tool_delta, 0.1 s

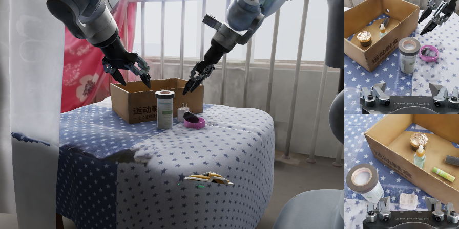R 54 190 977, -52 83 20, 41 4 91, 64. L -95 138 791, 31 73 61, 89 0 -45, 78. Camera 298, 0 27 96, 100 0 0

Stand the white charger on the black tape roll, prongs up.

R494500508494497506499 L500500500500500500501
